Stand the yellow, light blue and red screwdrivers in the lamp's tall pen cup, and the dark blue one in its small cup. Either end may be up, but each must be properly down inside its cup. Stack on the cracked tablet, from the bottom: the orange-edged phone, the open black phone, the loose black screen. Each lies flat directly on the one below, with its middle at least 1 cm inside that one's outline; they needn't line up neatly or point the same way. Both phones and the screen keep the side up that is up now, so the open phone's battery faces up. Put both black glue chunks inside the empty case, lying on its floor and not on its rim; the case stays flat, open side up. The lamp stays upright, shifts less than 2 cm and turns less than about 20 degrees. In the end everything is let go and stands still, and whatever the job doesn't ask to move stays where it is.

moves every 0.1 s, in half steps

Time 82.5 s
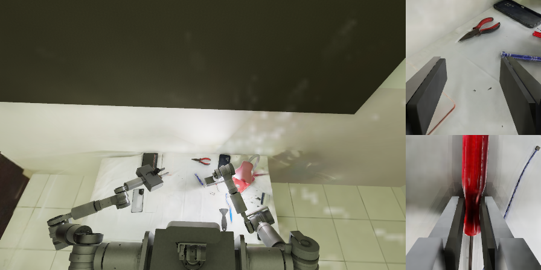C555 R528854400504597523596490526009e569803320 L449810400565550558566500425032e330780315

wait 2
R500484500498500495492
R500468500499500488492
R507452481511506494492
R516446457522510501492e534536461
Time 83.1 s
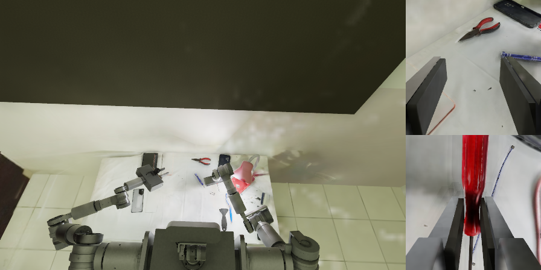C555 R529847397509596527596485522009e570804318 L449810400565550558566500425032e330780315

R529472434528512511492e564562420
R538490427535514519492
R551498424536510521492
R558498428536504521492
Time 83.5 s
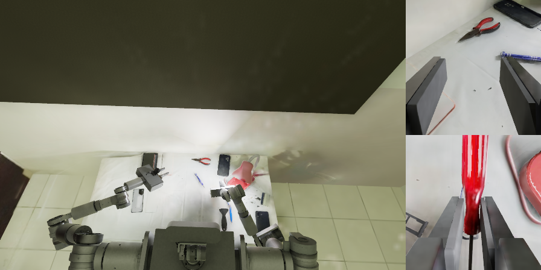C555 R536842384499586552599494511009e586816296 L449810400565550558566500425032e330780315

R573496443537498520492
R586494454536492517492
R597494468535486514492
R601494477534482512492
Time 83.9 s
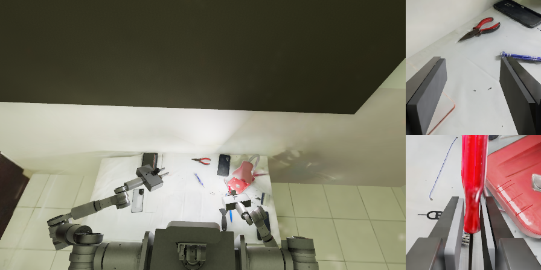C555 R550838378481566573598506520009e617817270 L449810400565550558566500425032e330780315

R610494487534480507492
R610494492534478507492
R611494494532476506492
R612496497531476504492
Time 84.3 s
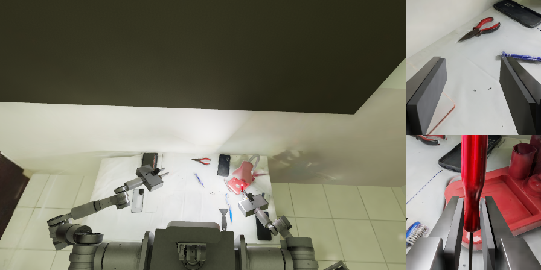C555 R569832378462540583592507539010e652799255 L449810400565550558566500425032e330780315

R610494501533476504492e625382488
R607492502532476506492
R586496505523484502492
R561498506516490499492
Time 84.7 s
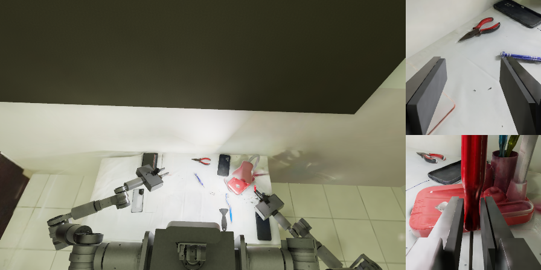C555 R588831378449521583585502552010e671780256 L449810400565550558566500425032e330780315

R527496504509494500492
R510500502
hold
hold
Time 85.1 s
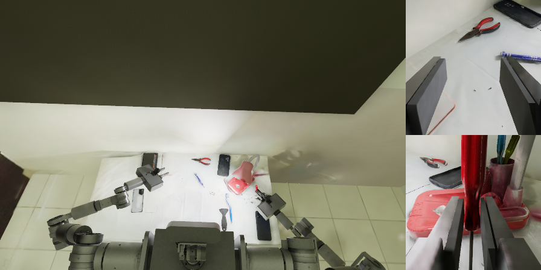C555 R589831378447519582584500554010e672778258 L449810400565550558566500425032e330780315

hold
R494490513505500504492
R490480526510500507492
R477460560522500510492
R467446586531500514492
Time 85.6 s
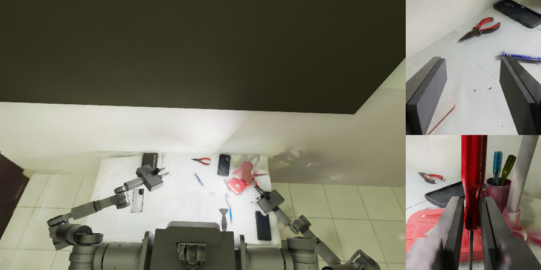C555 R587825386446507584584499554010e668784262 L449810400565550558566500425032e330780315

R455450596528502511492
R450462594524504505492
R450470587520506500492
R453480582515508496492
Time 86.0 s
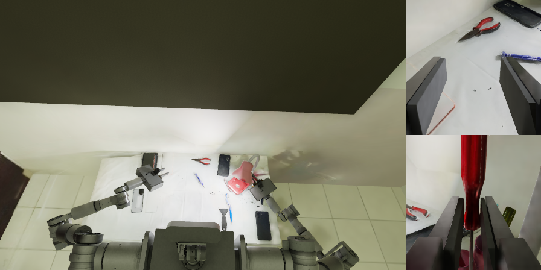C555 R578819404449493586586491551010e656797274 L449810400565550558566500425032e330780315

R465488574509514495492
R477494569504520495492
R489504543498524499492
R496516522494528504492
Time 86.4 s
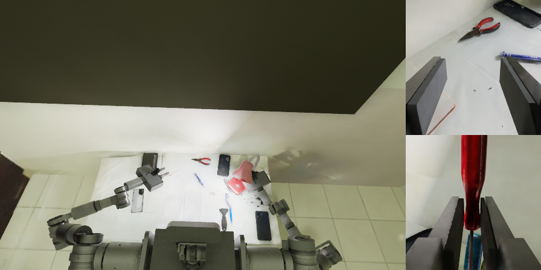C555 R575818417463492592592486536010e641808277 L449810400565550558566500425032e330780315

R499524506489530508492
R500528500489530510492
R502528496490530511492
R502528496490530511492
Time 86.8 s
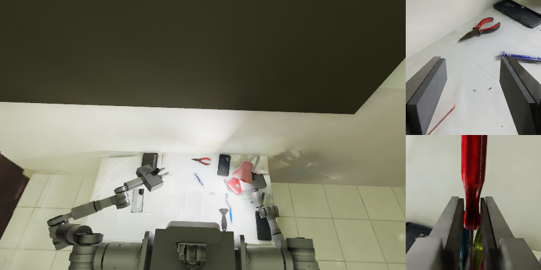C555 R577823419484497599598492515010e615818267 L449810400565550558566500425032e330780315

R502528496489530510492
R501526498489530510492
R499522497491526509492
R499518497493520510492
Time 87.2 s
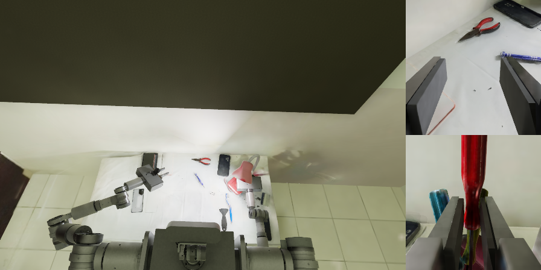C555 R578827419504503600600497496010e588820263 L449810400565550558566500425032e330780315

R498510499497510507492
R498504499
R500502500
R500500500
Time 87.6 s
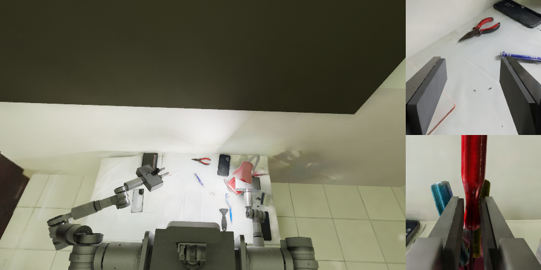C555 R577828418507505600600499493010e582819262 L449810400565550558566500425032e330780315

hold
hold
R500500500500500500514
R500500500500502500514
R500498500500500500506
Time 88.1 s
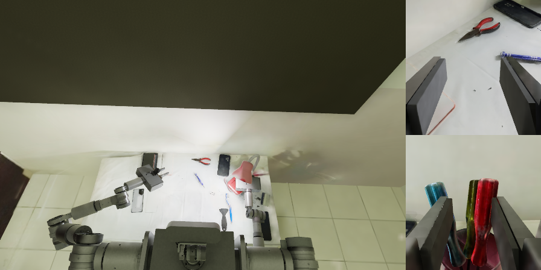C555 R578828419507505600600499493023e582819262 L449810400565550558566500425032e330780315

hold
hold
hold
hold
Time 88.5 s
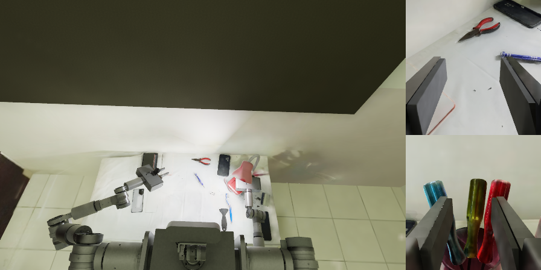C555 R578828419507505600600499493023e585819262 L449810400565550558566500425032e330780315

R497502492500492500500
R494504484500484500500
R503508455496468498500
R507508428496454498500
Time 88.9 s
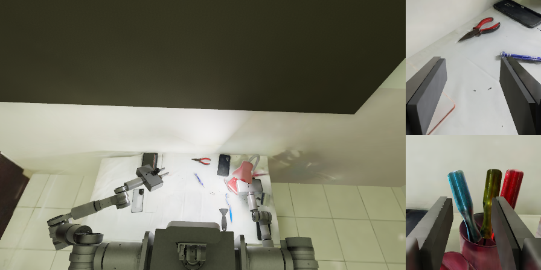C555 R576830412490506599599503510023e603819259 L449810400565550558566500425032e330780315

R487524410485456480500
R459536404473462463500
R414530420467470462500
R389532439463476461500
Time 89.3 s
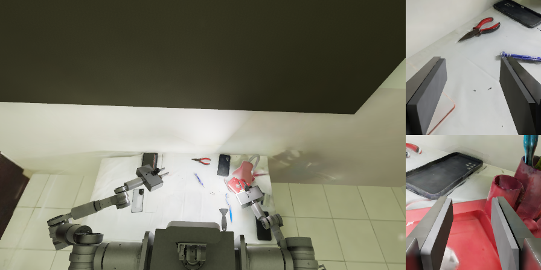C555 R564839394470534589592485537023e625814257 L449810400565550558566500425032e330780315

R368514465463482476500
R361504486462488487500
R354490511461492497500
R350480527459494503500
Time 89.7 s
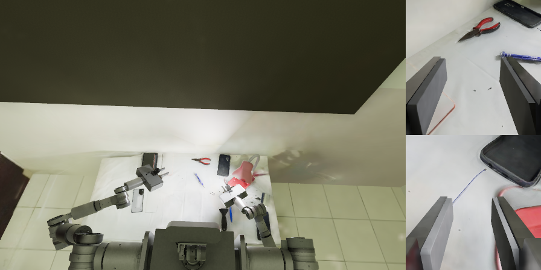C555 R537842390468563571587490549023e603819273 L449810400565550558566500425032e330780315

R355472545454498503500e333490654
R358464557453498502500e332460671
R367458564450496488500
R378456567449492472500
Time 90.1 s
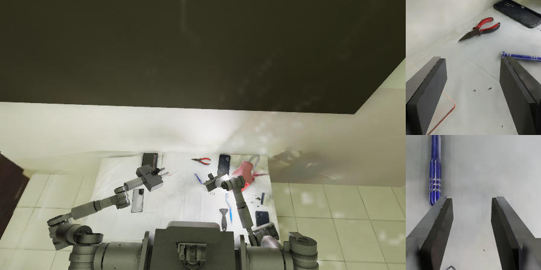C555 R512841400474588540586502551023e572809308 L449810400565550558566500425032e330780315

R390460566455490468500
R407470558460488468500e402320666
R448504531477492483500e455392592
R488526516498498495500
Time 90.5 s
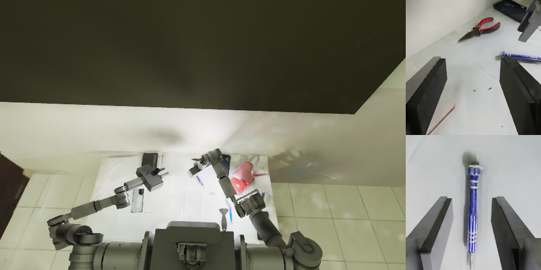C555 R496839409487597518583501556023e555784335 L449810400565550558566500425032e330780315

R504538497
R507526490
R504512495
R504506497e506500505
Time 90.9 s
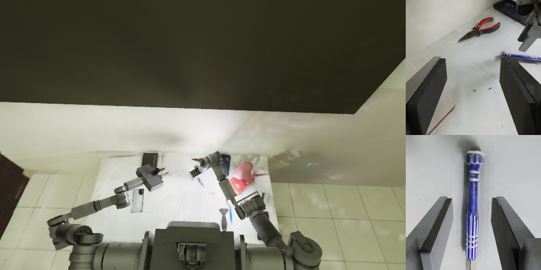C555 R497845407487598517583501555023e555786334 L449810400565550558566500425032e330780315

hold
R504500502
hold
hold
R504514495498502499504
